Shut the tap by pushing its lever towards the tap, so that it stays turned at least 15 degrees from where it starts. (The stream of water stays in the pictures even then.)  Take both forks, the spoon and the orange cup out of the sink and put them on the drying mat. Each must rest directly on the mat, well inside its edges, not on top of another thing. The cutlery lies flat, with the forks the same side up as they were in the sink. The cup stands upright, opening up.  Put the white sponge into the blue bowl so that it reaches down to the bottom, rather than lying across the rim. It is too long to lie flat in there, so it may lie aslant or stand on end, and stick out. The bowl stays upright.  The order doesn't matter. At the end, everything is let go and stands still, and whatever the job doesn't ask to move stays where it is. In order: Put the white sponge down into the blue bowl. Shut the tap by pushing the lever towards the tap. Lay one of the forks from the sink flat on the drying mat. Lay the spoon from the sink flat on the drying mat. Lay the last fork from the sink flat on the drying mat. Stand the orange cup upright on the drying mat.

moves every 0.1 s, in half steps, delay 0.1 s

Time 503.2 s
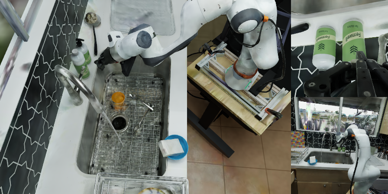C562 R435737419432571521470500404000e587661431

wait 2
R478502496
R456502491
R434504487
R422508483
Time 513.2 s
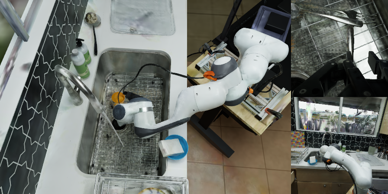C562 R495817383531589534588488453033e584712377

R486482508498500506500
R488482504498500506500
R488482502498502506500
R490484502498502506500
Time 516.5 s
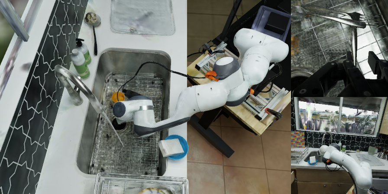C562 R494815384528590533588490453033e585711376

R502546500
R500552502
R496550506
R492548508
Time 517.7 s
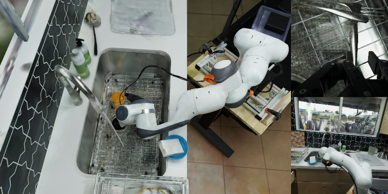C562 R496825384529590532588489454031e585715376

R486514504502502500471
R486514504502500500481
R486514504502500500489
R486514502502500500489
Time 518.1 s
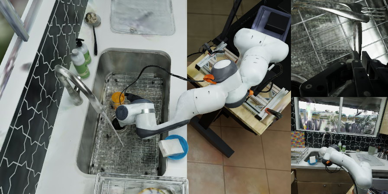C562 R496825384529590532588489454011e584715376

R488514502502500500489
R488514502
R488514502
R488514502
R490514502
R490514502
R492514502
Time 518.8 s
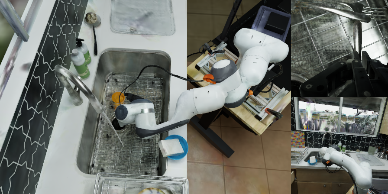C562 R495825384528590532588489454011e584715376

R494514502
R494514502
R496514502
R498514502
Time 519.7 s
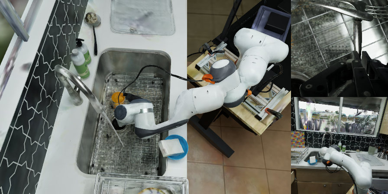C562 R494825384528590532588489454011e583716377

R502512502
R502512502
R502512502
R502512502
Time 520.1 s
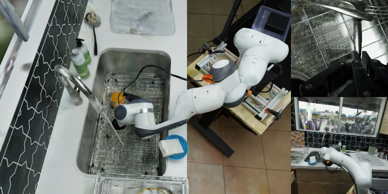C562 R494825384528590532588489454011e583716377

R502512502
R502512502
R502512502
R498480496
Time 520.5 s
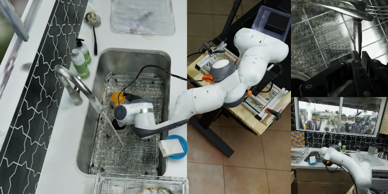C562 R494825384528591532588489454011e583716377

R494448488
R484404502504500500490
R478364522504498500490
R471340560504494500490
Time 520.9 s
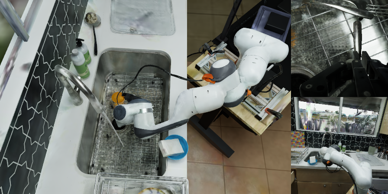C562 R491821383527591532589490455011e583715377

R471330588504490498490
R474332608502488498490
R478340618500488496490
R484346620500488496490
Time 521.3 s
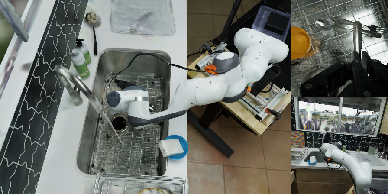C562 R482800394522591535591494459011e582707380

R486350618500486496490
R488352616500486496490
R488354616500486496490
R490364624500486494490
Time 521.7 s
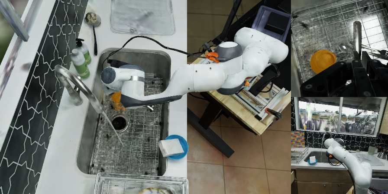C562 R475780413517591537594496465011e580698386

R490374632500486494490
R492392644500486496490
R492406652500488496490
R494428658500488498490
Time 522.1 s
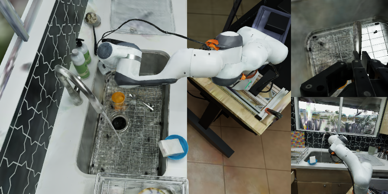C562 R470765434515591539596497471011e577692393

R492446664500488500490
R495464668502486500490
R499478670502488500490
R503484670502488500490
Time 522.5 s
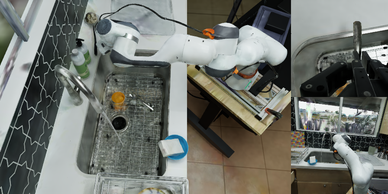C562 R466759459513591539597497476011e573690401

R503486668502488500490
R501490666500488500490
R496492664500488500490
R492494664500486500490
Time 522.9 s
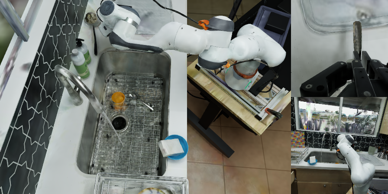C562 R466759487510591540598498479011e568690411

R486492664502486500490
R482492664502486502490
R478492662502488502490
R474494658500488502490
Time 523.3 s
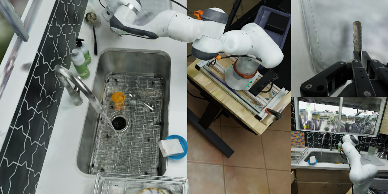C562 R466759514508591541599498484011e563692425

R470494654500486502490
R470508630500488502490
R474524606500488502490
R475536562502490500490
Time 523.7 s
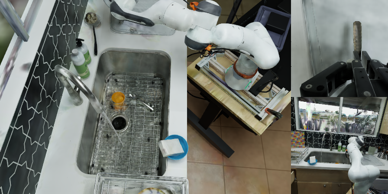C562 R465761538506591541599500487011e560698442

R476544530502492500490
R478538504502492500490
R480528492502494500490
R484510490
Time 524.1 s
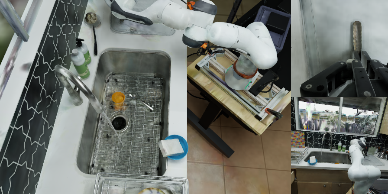C562 R464769545506591541599499489011e559704450

R488500492
R488500492500496502515
R488500492500496502515
R488500492500496502515
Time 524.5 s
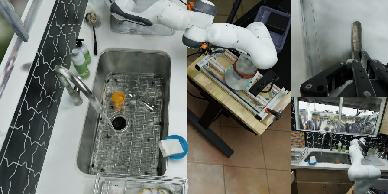C562 R463770545506591542599499489015e558705449

R490498494500496502507
R492494496
R494492496
R496492496
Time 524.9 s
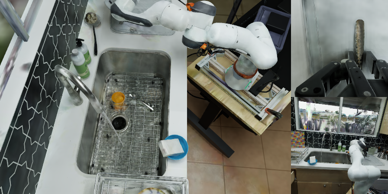C562 R462771545505591542599500490026e558705449

R496492496
R496492496
R496492496
R498492496
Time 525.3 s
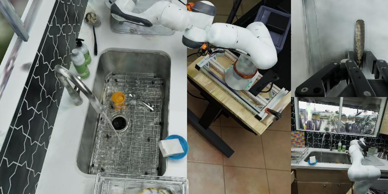C562 R462771545505591542599500490026e558705449

R498492496
R498492496
R498492496
R500494496
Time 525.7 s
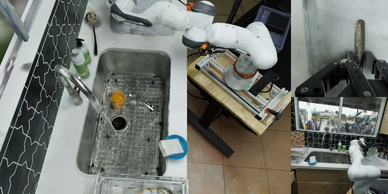C562 R462770544504591542599500490026e558705449

R500494496
R500494496
R500494496
R500494496
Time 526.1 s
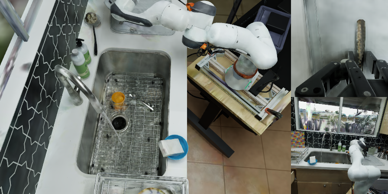C562 R462770544504591542599500490026e558705449

R500494496
R500494496
R500494496
R502494496
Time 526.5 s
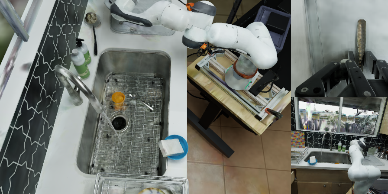C562 R462770544504591542600500491026e558705449

R502494496
R502494498
R502494498
R502494498
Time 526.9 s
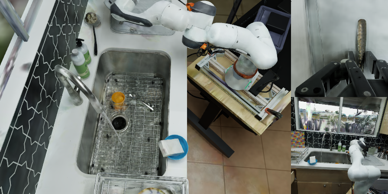C562 R461770544504591542600500491026e558705449

R502494498
R502494498
R504462496
R504430494
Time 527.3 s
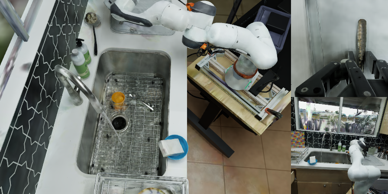C562 R461770544504591542600500491026e558705449

R509422448500516498500
R518430398498530496500
R524456352498544496505
R527478326500552496505
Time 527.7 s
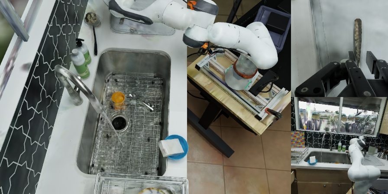C562 R460760537504591541599502485027e559701446

R537492319502556494507
R547498325504560494500
R551496333504562494506
R554492341504562494500
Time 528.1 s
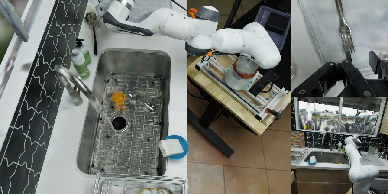C562 R461759508514592537593501463036e559699433

R552488343504562494505
R548486343504562496500
R542484339506562496505
R536484337506560496500
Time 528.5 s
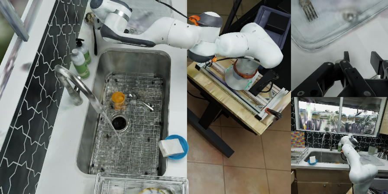C562 R466759482525592531579499439041e561698424

R533494333504564498505
R532504336504568498500
R534524345504572498500
R536540355504576496500
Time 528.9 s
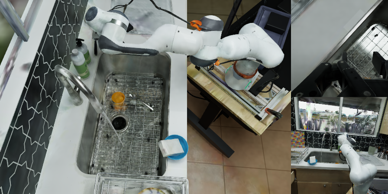C562 R469759455533592522559499419047e562699419

R540558373506578496500
R542570385506578494500
R546580399508580492500
R553588409506580492500
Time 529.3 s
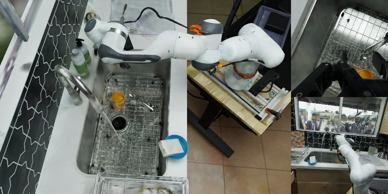C562 R473766434538592509527498404047e563700414

R555594419506580492500
R553598425506580494500
R551602429506582496500
R551604431506582496500
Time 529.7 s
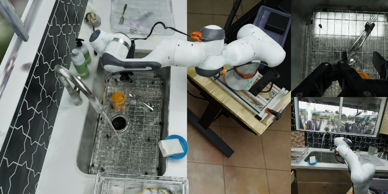C562 R478780420541591494491497400047e565701407

R551610433506580496500
R553616433506578496500
R545620453506562496500
R538622473506546496500
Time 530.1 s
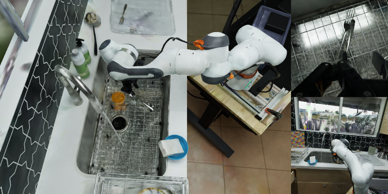C562 R483796408537591480457497410047e569702398

R526604494506530496500
R516588506506520496500
R510568512506514498500
R504554510506512498500
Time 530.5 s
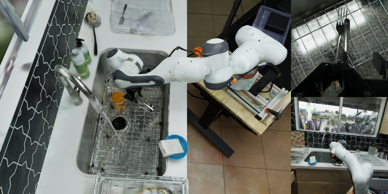C562 R487811405535590476447498415047e571706394

R504534510506510498500
R502520510504510496500
R502510510504508496500
R502508508504508498500
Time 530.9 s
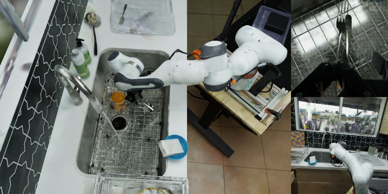C562 R487816405535591476446498416047e570708394

R502506508504508498500
R502506508504508496500
R502506508504508496500
R502506508504508496500
R502506508504508496500
R502506508504508496500
R502506508504508496500
R502506508504506496500
